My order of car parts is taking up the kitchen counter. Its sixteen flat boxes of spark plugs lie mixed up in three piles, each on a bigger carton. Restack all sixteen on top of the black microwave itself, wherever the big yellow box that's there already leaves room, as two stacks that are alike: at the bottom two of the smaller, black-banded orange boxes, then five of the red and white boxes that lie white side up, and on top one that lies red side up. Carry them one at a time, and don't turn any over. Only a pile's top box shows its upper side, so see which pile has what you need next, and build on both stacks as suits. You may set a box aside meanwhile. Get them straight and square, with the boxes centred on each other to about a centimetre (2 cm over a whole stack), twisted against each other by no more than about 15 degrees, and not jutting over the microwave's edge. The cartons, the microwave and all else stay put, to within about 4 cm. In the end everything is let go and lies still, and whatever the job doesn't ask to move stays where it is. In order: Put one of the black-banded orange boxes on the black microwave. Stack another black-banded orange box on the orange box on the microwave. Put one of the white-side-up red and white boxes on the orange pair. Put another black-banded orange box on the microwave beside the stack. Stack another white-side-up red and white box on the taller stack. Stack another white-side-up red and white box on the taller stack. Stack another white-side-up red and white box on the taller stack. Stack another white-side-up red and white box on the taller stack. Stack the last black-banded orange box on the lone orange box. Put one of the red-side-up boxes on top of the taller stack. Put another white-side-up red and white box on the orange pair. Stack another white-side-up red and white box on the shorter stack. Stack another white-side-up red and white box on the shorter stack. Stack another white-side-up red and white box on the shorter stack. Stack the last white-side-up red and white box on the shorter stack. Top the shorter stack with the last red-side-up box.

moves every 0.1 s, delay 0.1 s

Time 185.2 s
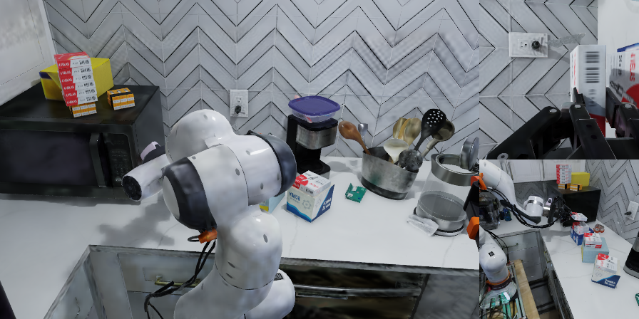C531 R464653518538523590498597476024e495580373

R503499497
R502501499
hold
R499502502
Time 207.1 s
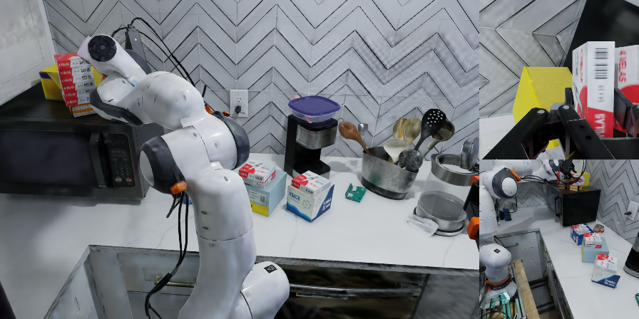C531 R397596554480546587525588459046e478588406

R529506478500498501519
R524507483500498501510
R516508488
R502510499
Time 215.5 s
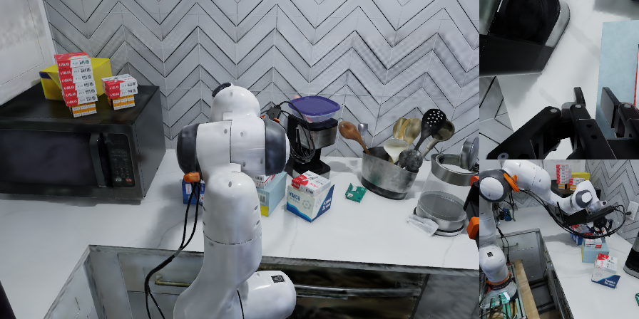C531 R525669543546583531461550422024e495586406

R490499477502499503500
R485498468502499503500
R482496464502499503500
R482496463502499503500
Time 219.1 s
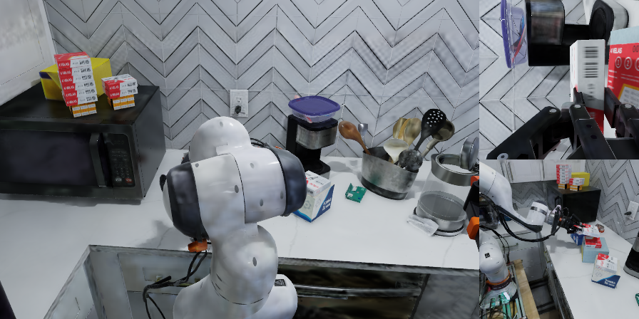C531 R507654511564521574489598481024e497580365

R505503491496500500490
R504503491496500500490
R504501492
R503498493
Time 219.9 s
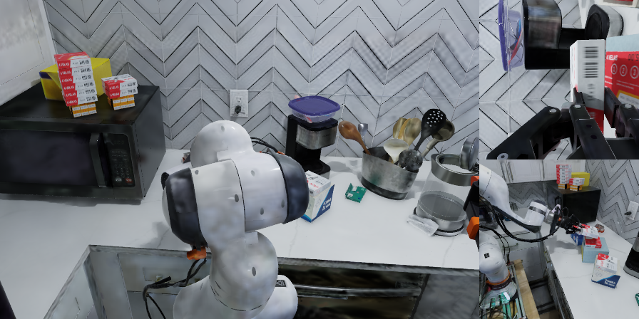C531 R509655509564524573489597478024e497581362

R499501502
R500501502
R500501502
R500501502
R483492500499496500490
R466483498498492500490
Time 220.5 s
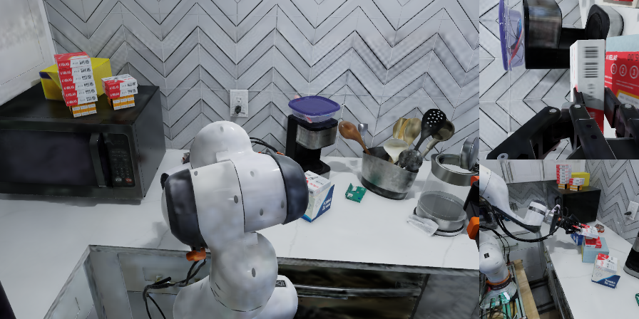C531 R508655509564524573489597478024e497581361

R445465499497486500490
R430449500497482499490
R424437505497479499490
R423433508496478499490
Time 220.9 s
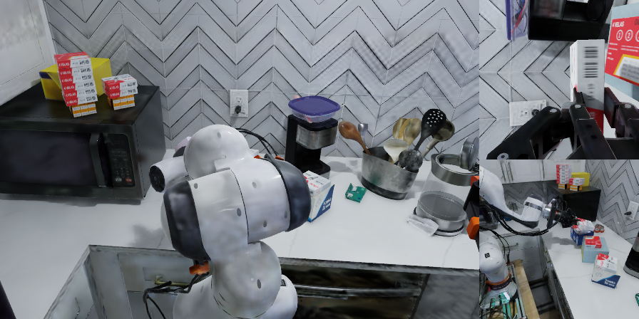C531 R496649509556527579491596473024e498582357

R425433514495478499490
R427434518495478499490
R428437524494478500490
R429439528494479500490
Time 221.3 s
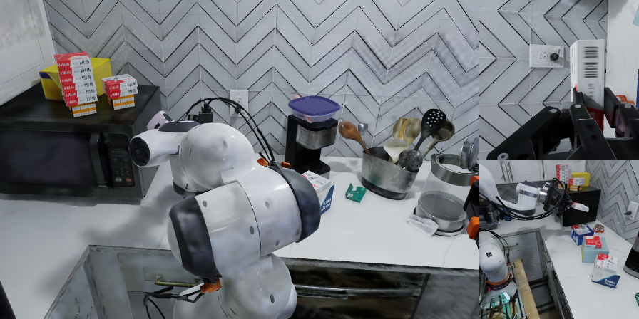C531 R470626511534530589500595468024e501583352

R429441534494479500490
R427444538493478499490
R424447543493478499490
R423448547493478499490
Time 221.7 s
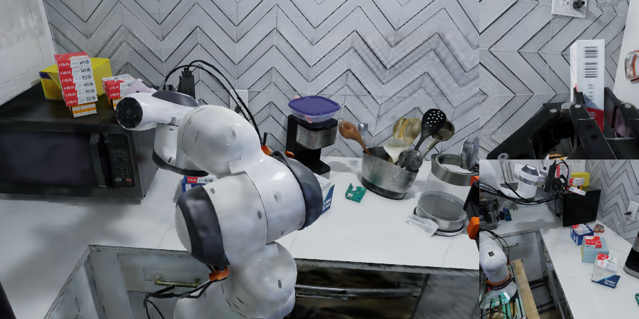C531 R450607516514535593507593464024e502582358

R421451551493478499490
R419453554494478499490
R416458559494478498490
R414463562495478498490
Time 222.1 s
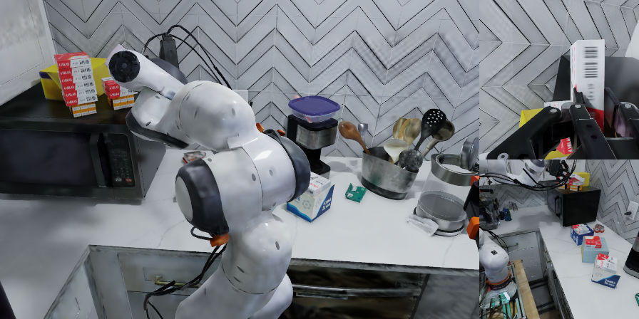C531 R430591526493541591515591460024e499580373

R415475566496481498490
R417486568497484498490
R430500563499490498490
R441510556499495498490
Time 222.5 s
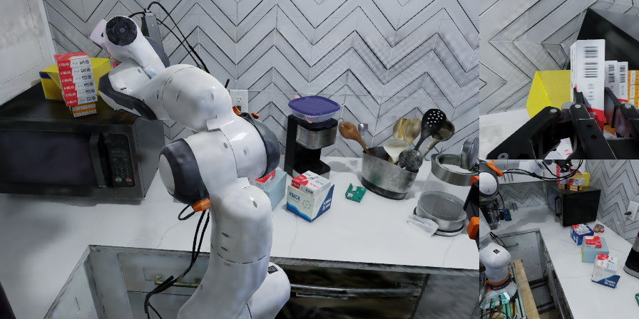C531 R409582540476545586523589460024e489582391

R459520541
R471525528
R481519516
R487511509
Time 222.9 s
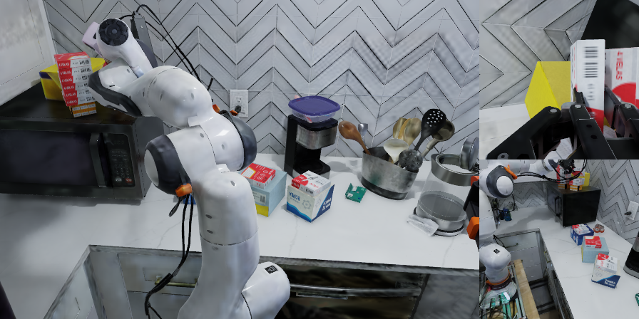C531 R399587551474546585525588460024e481586403

R490504506
R491502505
R491504505
R491505505
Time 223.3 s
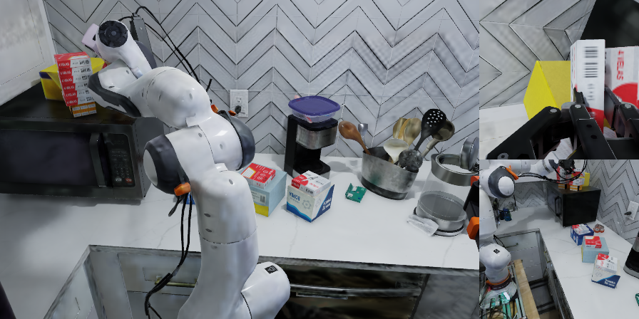C531 R399588552474546585525588460024e480587404

R492506504
R494504504
R497502503
hold
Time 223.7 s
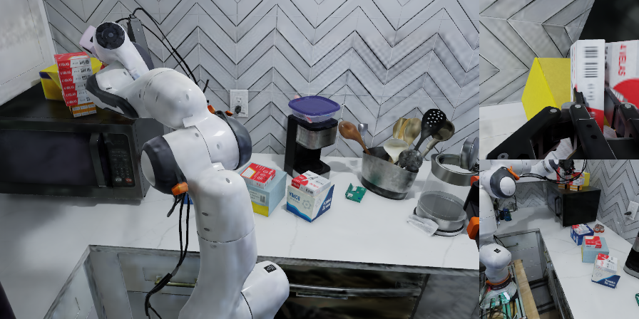C531 R396589553473546585526588460024e479588405

R502499501
R503499499
R503500499
R502501498
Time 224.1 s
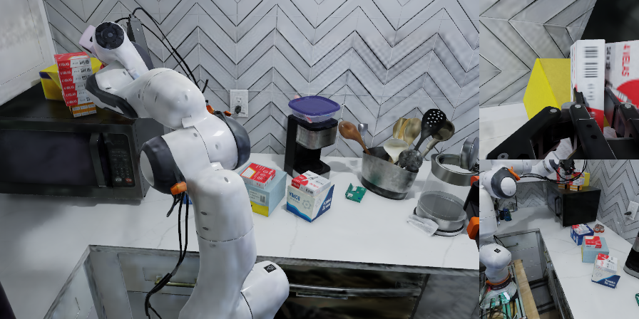C531 R396589554474546585525588460024e478588406

R502501498
R502502498
R501504499
R501506499500501499490
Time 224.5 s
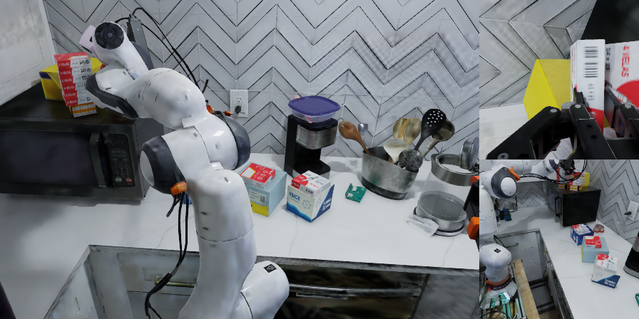C531 R396589554474546585525588460024e478588406

R500506499
R500507499
R501507496499500500540
R502506494499500500540
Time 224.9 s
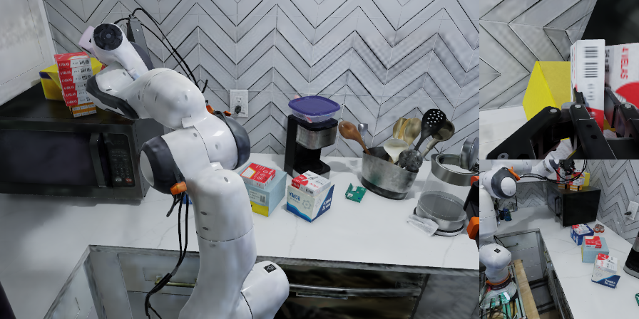C531 R397589554475546585525588460024e478588406

R505505488499500500540
R509505483499499500540
R519506481499499500531
R528508481499499500522
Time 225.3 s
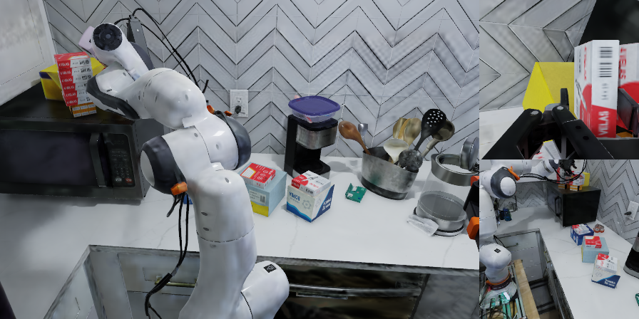C531 R397589553476546586525588460050e478588406

R524508486500499500514
R515508491500498500505
R502510500
R493510509
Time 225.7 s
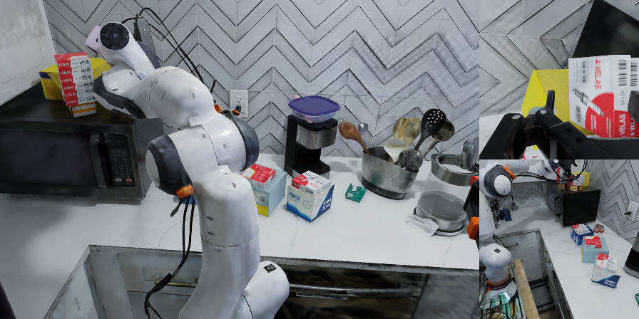C531 R403588551477546586524588459073e482585402

R490510514
R488509517
R489507515
R492505512
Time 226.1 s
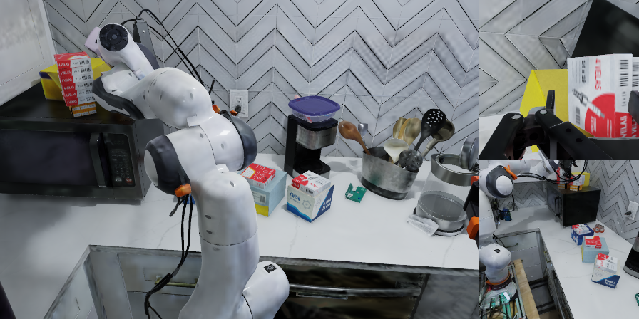C531 R402590552477546586524588459073e481586403

R495504509
R496503506
R497504505
R497504505
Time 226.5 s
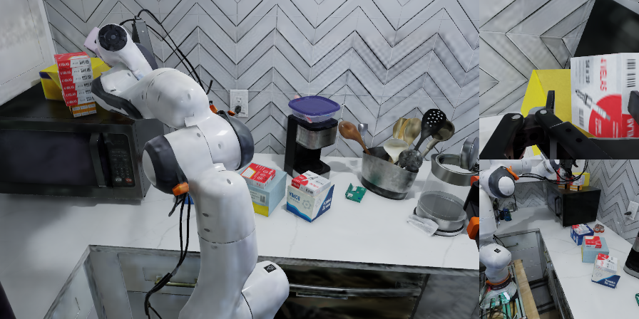C531 R401590554477546586524588459073e480587405

R497504504
R497503503
R497502502
R498502501
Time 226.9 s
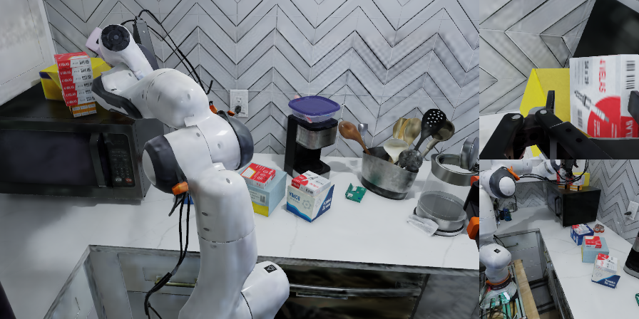C531 R401591555475546585525588460073e479587405

R498501500
hold
hold
hold
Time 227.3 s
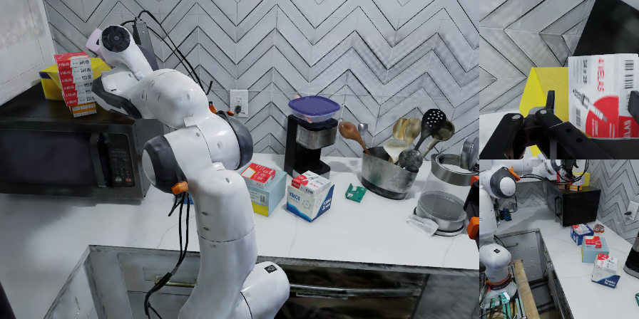C531 R400591555475546585526588460073e479587405

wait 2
R505498492
R509496486
R518488471500501500515
R527481457500501500515
R536499454497505499513
R543521456495509498500
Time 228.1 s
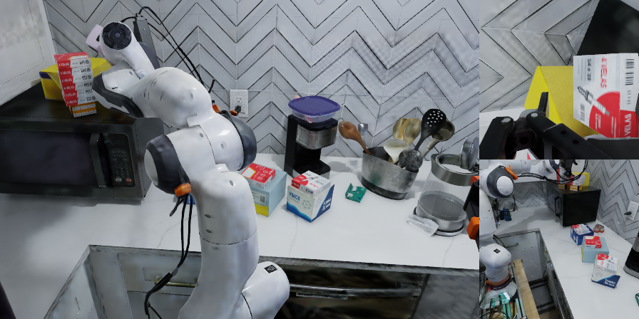C531 R402587552474545586525589461086e482586402

R553550458491515496500
R559569459489519496500
R565577458488521496500
R568577457488522496500
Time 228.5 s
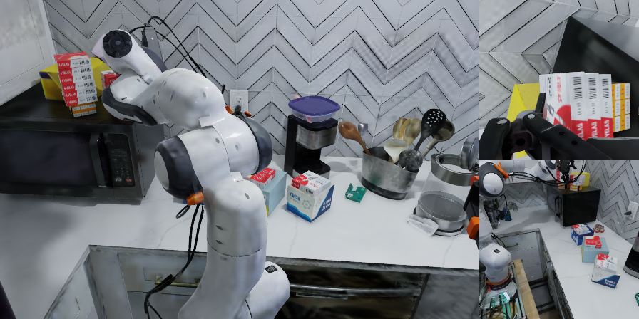C531 R414597544486551585522585453088e488582393

R569576455489523496500
R570574454489523496500
R569572454490523495500
R569571454490523495500
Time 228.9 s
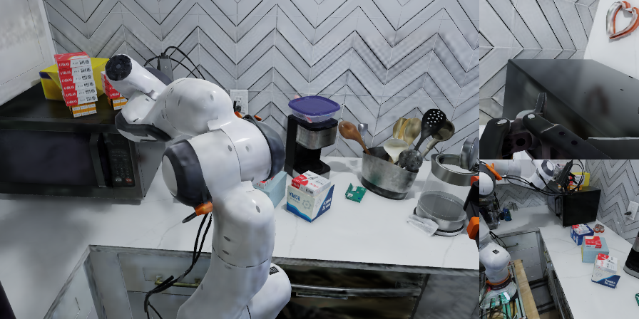C531 R428617537503560580515579441088e492581387

R569570455491523495500
R569569456492523495500
R566565458493522495500
R563562459494520495500
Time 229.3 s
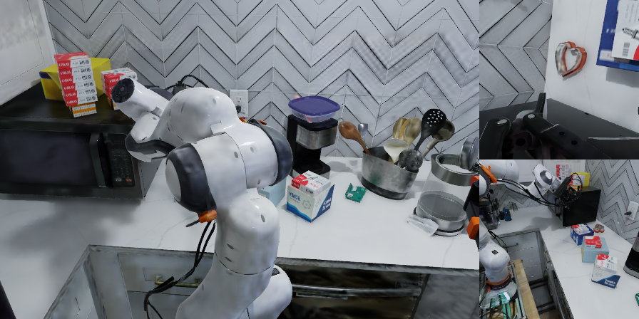C531 R447641526524569569504570429088e495580382

R554550464497514496500
R546539469499509497500
R533522475501505498500
R522510480502503499500
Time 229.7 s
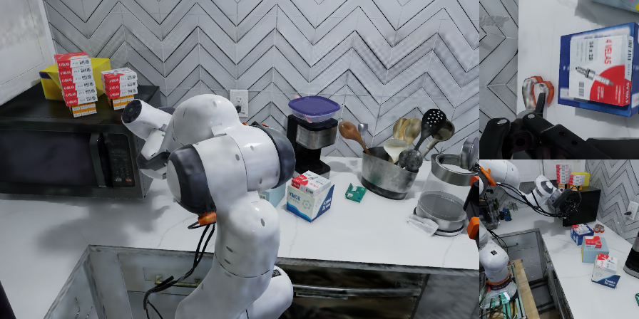C531 R460657520534572560496565424088e496580381

R514502485503502500500
R510499488503501500500
R510500489
R509500490
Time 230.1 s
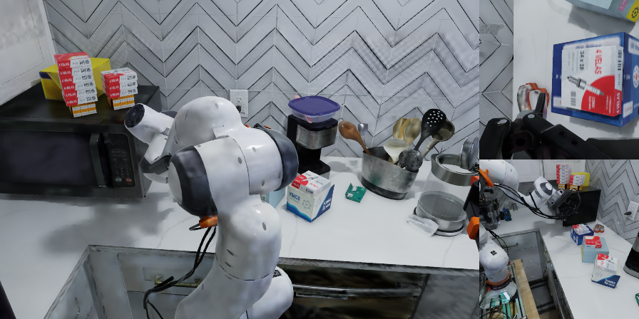C531 R463658518536572560496565424088e497580379

R508501491
R506500494
R504500497
hold
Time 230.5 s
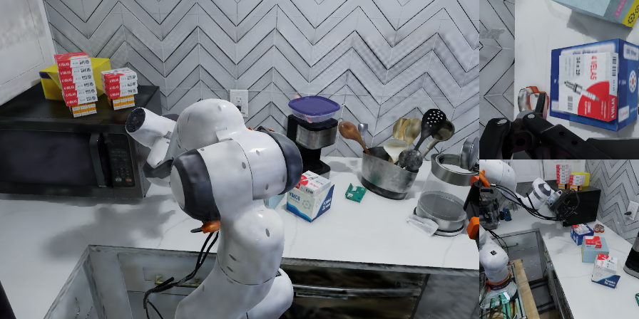C531 R464658515536570561495567426088e498580376

hold
R499500502
R499501502
R498501502
R498501502
R498500502
R498500502
R498500502
R498500502
R498500502
R498500502
R499500502
hold
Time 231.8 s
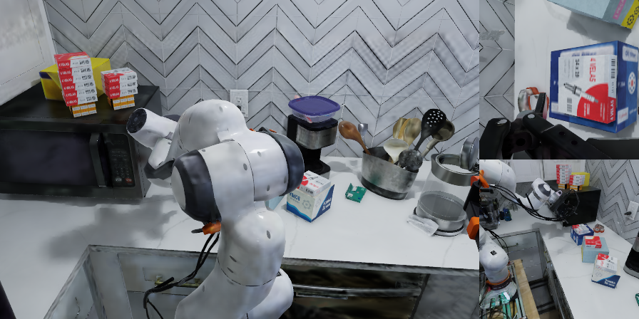C531 R465658515536570561495567426088e498580375

hold
hold
hold
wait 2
R502505532495500500460
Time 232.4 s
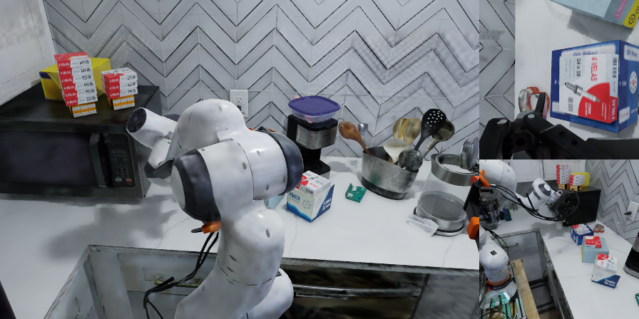C531 R465658516536570561495567426088e498580377

R505510564490500501460
R506518586485500501460
R505525596483500501460
R502532590485500501460
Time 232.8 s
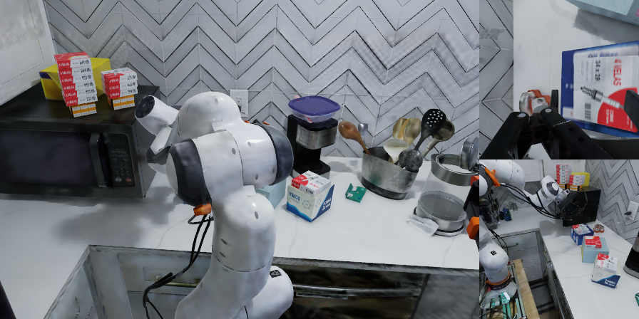C531 R467659525535574557494562422066e495580385

R500536580487500500467
R500539559491500500476
R500540543494500499485
R500533522496500500495
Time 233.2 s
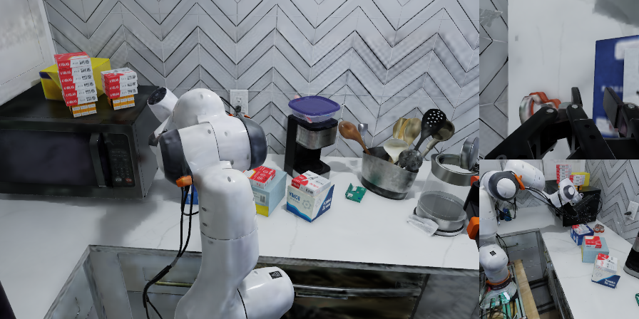C531 R468671550535581547494552415026e485588410

R500525508
R500512494
R501503483
R501498473
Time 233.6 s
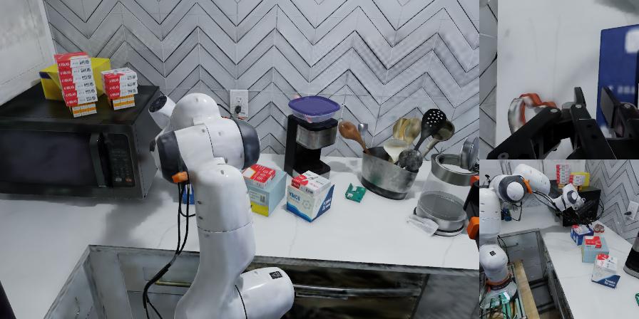C531 R467679554536582545495550413023e483592416

R501497463
R500495458
R500495457
R500496463
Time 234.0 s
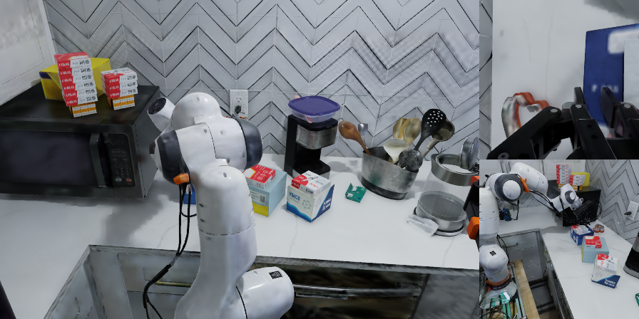C531 R467679550535582545495550413023e484590413

R501497471
R502483477505502501506
R502468480510502500506
R500462458519501500519
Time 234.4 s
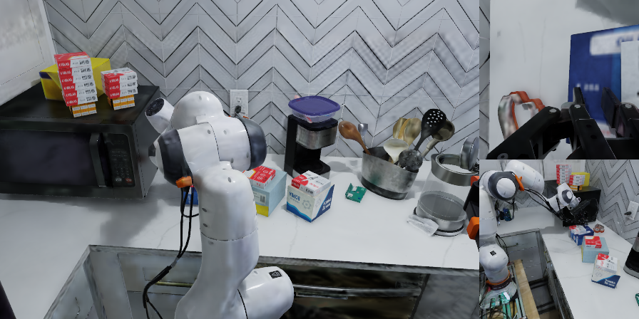C531 R466676544535581547495552415027e486587407

R498462434526501500514
R498475413529500500524
R498485400529500501515
R501504408529499501514
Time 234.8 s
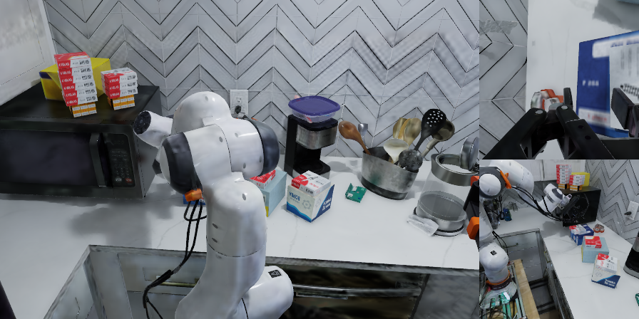C531 R464665533538565566497572431047e491582393

R504518420529500501508
R509531442527501500500
R511537460526502499500
R512534483522502499500
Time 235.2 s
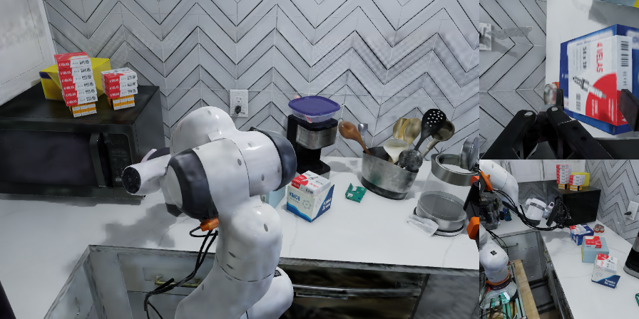C531 R462671513537543582498589454058e495580378

R511531500519502500500
R510520515514502500500
R509511524511501500500
R507503525507501500492
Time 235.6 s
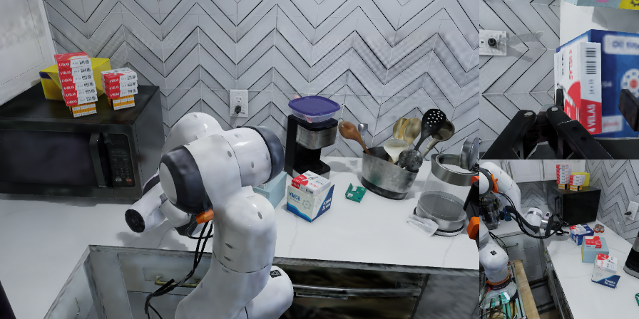C531 R464680512537527589499596471058e492580384

R506497524505501500492
R505495517503502500460
R505496510502501500460
R505495504501501500460
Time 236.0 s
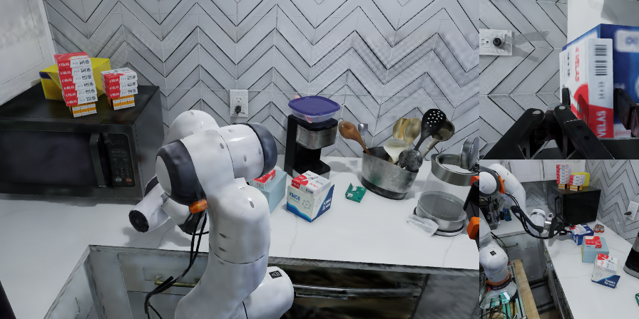C531 R465680518537524590499597475042e489581389

R505494501501501500462
R505489500501501500471
R505486498501501500472
R506476496501501500472
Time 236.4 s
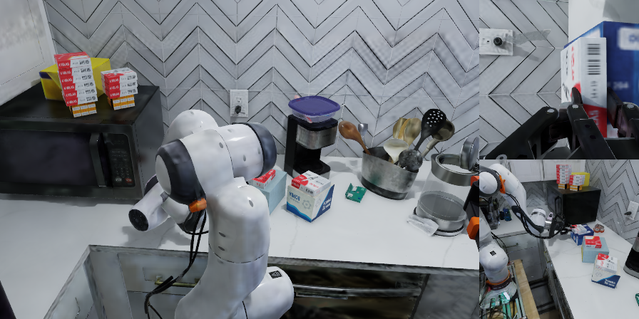C531 R464679519537524590498597475027e489581389

R506466494
R506456491
R506449489499501499475
R507458489499501499475
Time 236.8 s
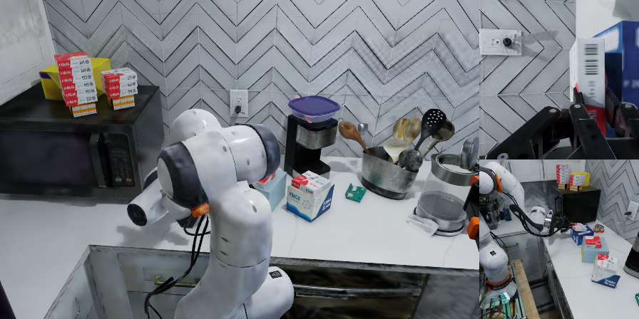C531 R464673519537523590498597476024e491581386

R507470491499501499475
R508483492
R508493493
R509496493
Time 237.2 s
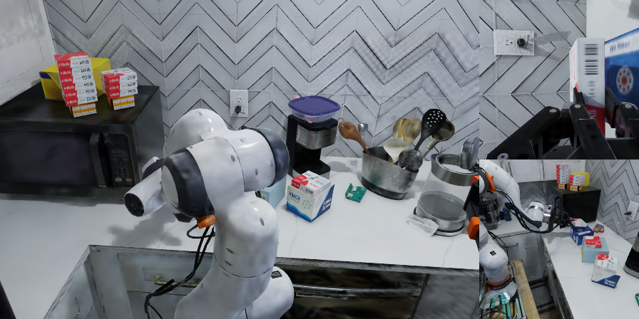C531 R463665518537522590498597477024e494580380

R509496493
R507495494
R505494494
R502495496
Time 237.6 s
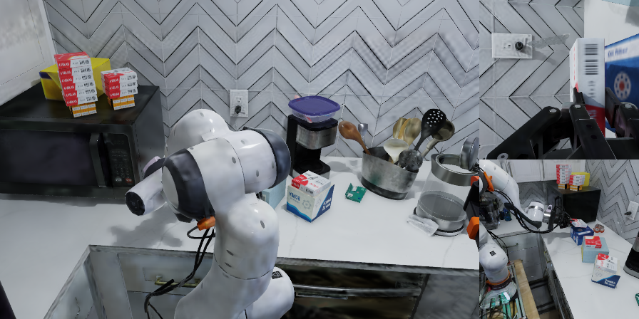C531 R465665517538524589498597475024e494580379

R500498497
hold
hold
R500502502
